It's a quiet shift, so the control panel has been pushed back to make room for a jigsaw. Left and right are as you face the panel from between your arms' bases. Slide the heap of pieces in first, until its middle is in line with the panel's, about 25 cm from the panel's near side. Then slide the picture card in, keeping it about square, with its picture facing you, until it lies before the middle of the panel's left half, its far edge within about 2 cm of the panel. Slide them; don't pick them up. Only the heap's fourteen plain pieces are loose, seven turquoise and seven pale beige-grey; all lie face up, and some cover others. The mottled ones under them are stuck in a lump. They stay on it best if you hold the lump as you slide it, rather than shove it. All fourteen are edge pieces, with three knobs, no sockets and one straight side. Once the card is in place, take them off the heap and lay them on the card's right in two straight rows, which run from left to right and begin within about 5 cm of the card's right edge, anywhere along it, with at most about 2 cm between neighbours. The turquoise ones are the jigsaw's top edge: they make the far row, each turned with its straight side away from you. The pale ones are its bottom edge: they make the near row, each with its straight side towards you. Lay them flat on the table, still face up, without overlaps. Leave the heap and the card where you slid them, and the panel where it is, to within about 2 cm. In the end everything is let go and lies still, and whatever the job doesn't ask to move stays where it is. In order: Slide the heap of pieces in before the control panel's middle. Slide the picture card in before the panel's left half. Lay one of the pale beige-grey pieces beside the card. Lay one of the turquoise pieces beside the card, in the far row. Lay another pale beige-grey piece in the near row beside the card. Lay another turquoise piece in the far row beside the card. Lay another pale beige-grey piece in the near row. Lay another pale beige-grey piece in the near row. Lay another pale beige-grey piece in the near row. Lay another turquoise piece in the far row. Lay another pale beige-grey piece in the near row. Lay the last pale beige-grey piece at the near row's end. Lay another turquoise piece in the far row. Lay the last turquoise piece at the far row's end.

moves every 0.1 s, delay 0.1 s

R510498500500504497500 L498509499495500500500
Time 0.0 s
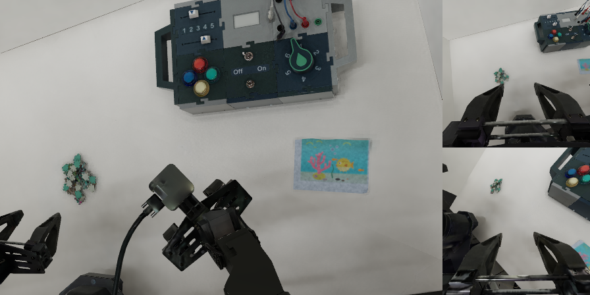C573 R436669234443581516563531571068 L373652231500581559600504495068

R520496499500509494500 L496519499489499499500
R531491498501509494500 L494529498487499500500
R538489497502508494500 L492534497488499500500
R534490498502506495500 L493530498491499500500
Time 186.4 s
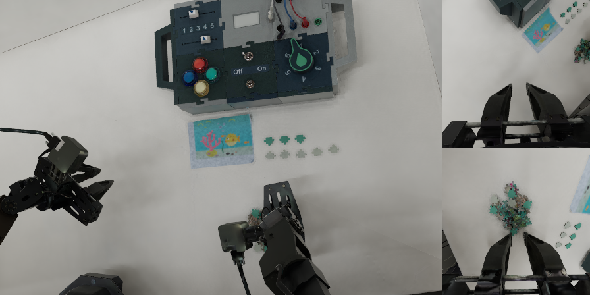C573 R471709227490599503480495598023 L385682247522595524578498438030

R502507494
R502507493
R502507493
R501505495
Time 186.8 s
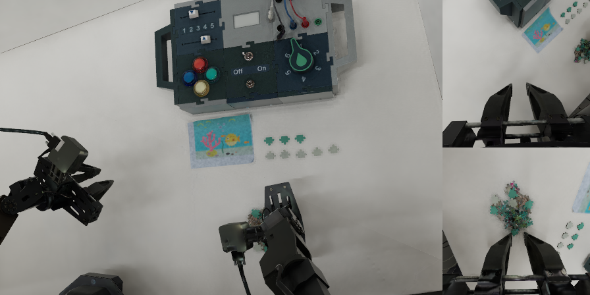C573 R472710226490600502480496598023 L385682247522595524578498438030

R500503497
R500502499
hold
hold
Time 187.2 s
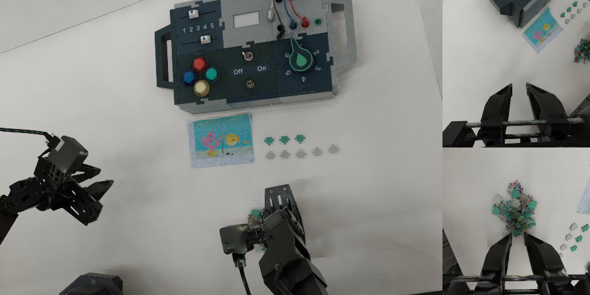C573 R472711225491600501479497598023 L385682247522595524578498438030

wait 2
R501502499
R502503498499499499500
R502504498
R501504499
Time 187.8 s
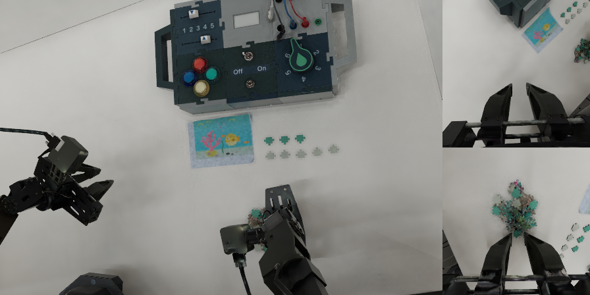C573 R472712225491600501479497598023 L385682247522595524578498438030

R500503500
R500503501
hold
hold
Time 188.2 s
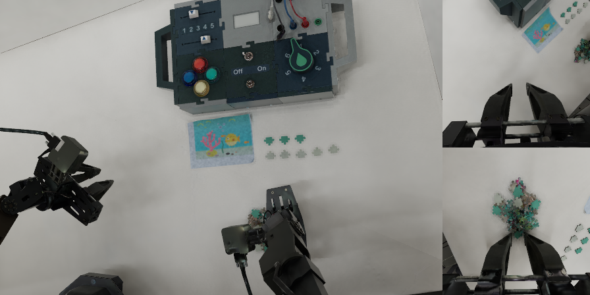C573 R472713224492600500479498598023 L385682247522595524578498438030

hold
hold
hold
hold
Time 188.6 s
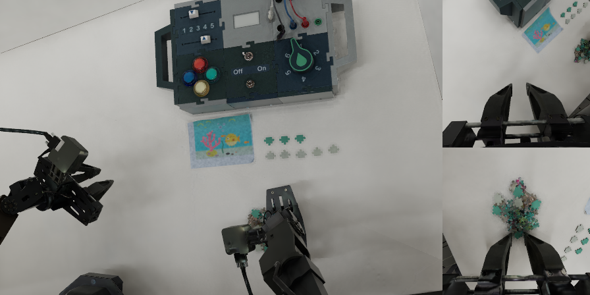C573 R472713224492600500479498598023 L385682247522595524578498438030

hold
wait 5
R500500500500501500487
R500500500500501500487
R500500500500501500493
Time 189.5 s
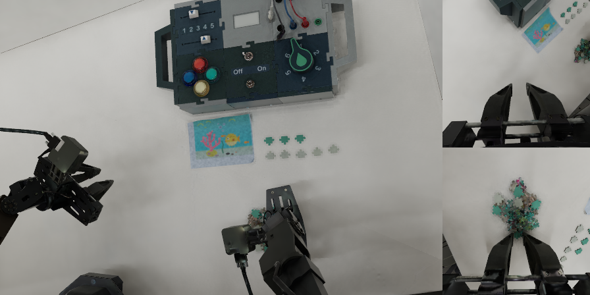C573 R472713224492600500478498598016 L385682247522595524579498438030

R499500501501500500495
R500500500501500500495
R500500500500500500495
R500499499500500500505
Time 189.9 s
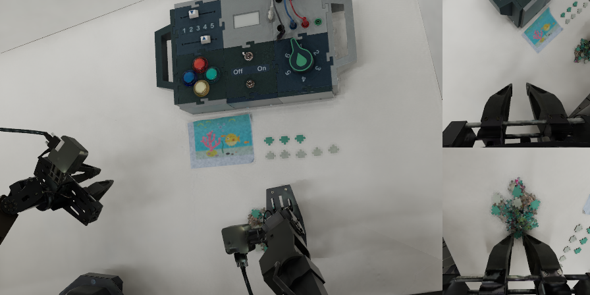C573 R472713225492600501479497598016 L385682247522595524579498438030

R500498499
R500495499
R500493499
R499494500
R498496501
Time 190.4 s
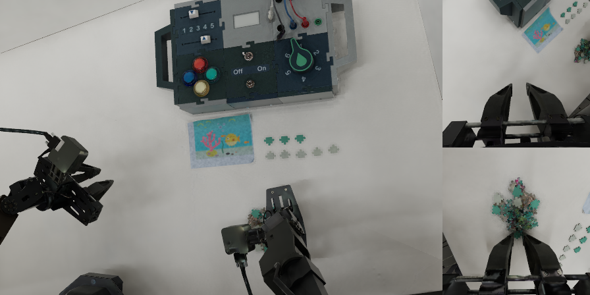C573 R472712225492600501479497598016 L385682247522595524579498438030

R499497500
R499497500
R499497499
R499498500
R499498500
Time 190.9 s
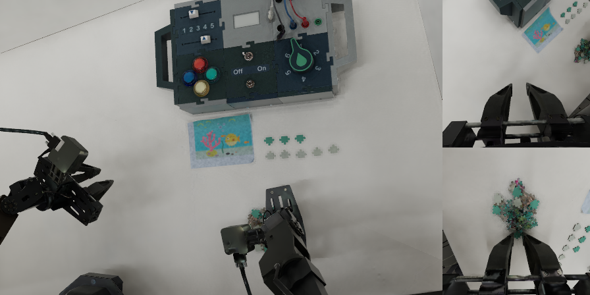C573 R472712225492600501479497598016 L385682247522595524579498438030

hold
hold
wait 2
R500493500
R501486500
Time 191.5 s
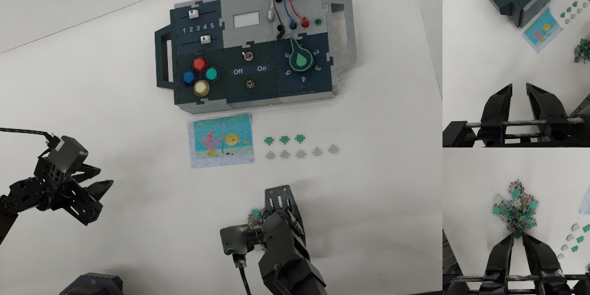C573 R472711225492600501479497598016 L385682247522595524579498438030

R500489500498523500500
R501495499496547500500
R500500500495559500500
R501500500495561500500
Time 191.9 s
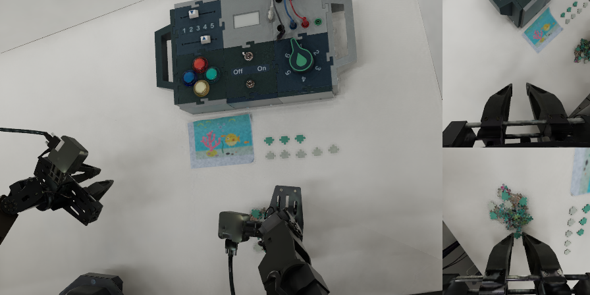C573 R472708225492600501527501596016 L385682247522595524579498438030

R501500501495562500500
R501500501495562500500
R501500501495562500500
R502500502495562500500
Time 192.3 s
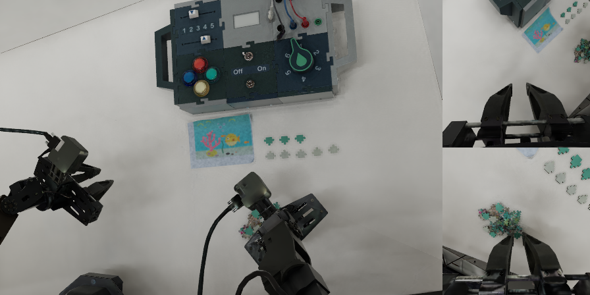C573 R472708225492600501583507555016 L385682247522595524579498438030

R502500502495562500500
R501500503496562500500
R502500502495562500500
R502500502495562500500
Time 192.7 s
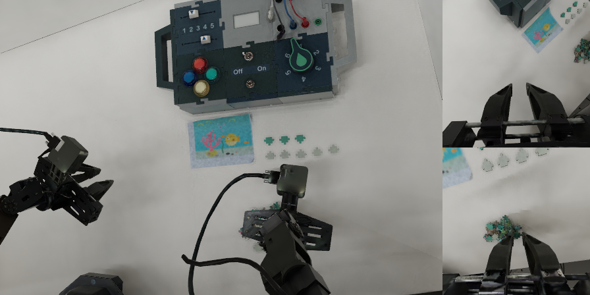C573 R472708225491600500597508477016 L385682247522595524579498438030

R504499511497547500500
R507498520498531499500
R511498532498522498500
R512500541498520498500
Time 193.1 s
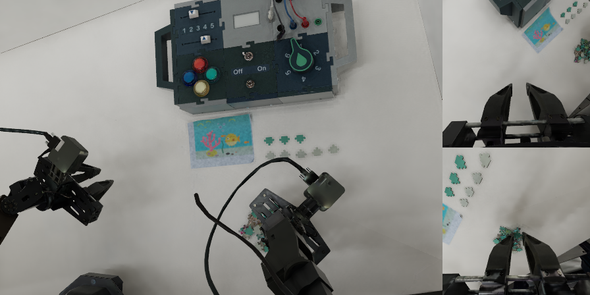C573 R474708227492600500571506429016 L385682247522595524579498438030

R510502532499514498500
R510503533499513498500
R510503536499515498500
R510503533499513498500
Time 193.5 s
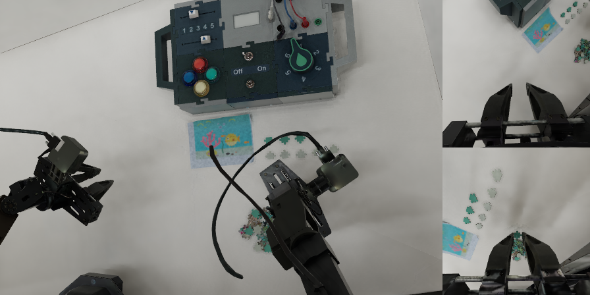C573 R477707240494600500554503416016 L385682247522595524579498438030

R511503535499514498500
R511503539499516498500
R509502533500513499500
R511502535500514499500
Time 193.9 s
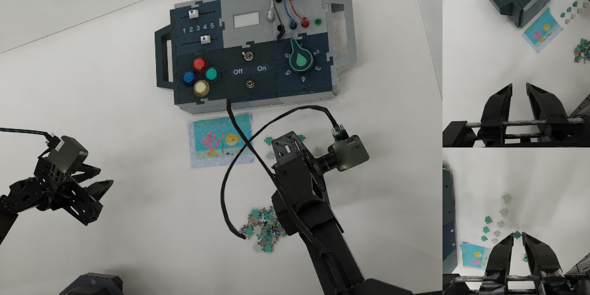C573 R481708251496600499538501408016 L385682247522595524579498438030

R511502538500515498500
R511503533499513498500
R511505529499513498500
R509508527500514498500
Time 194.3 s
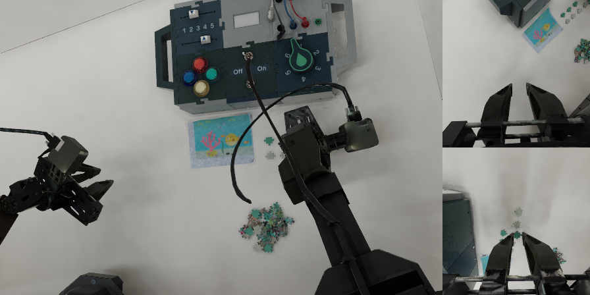C573 R484709261498600499523499403016 L385682247522595524579498438030

R508508525500513498500
R506505517500508499500
R505507512500506499500
R504510509501506499500
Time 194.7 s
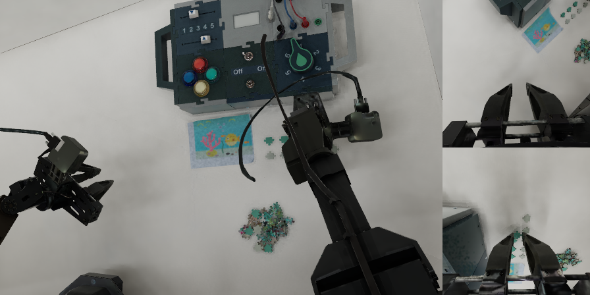C573 R485711266499600498511498401016 L385682247522595524579498438030

R503509507501505499500
R503505508
R503503507
R502502506
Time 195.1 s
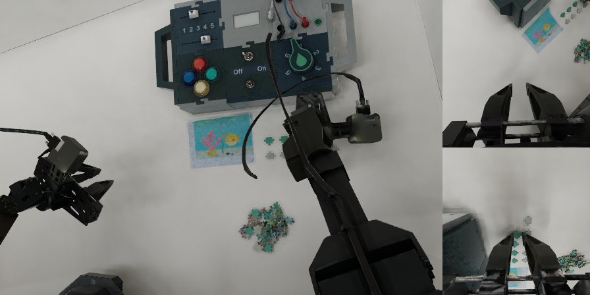C573 R485713266500600498508498400016 L385682247522595524579498438030

R503501506
R503501506
R503502506
R503501506
R502501505
